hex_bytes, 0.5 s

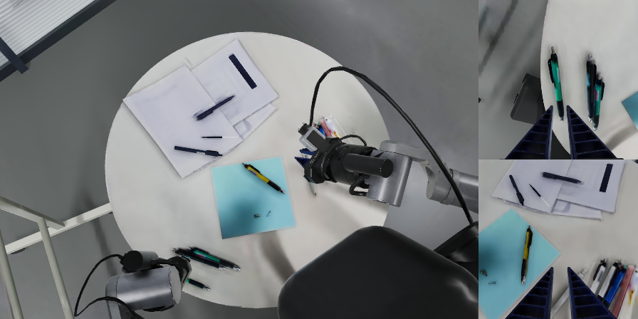R 153 1009 330, -55 73 40, 59 0 81, 21. L -138 1061 28, 8 99 11, 45 -14 88, 21. Camera 1108, 0 95 30, 100 0 0

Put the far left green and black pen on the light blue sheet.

7F28A179780D89B7FBC9180381986F7F677D703CB7
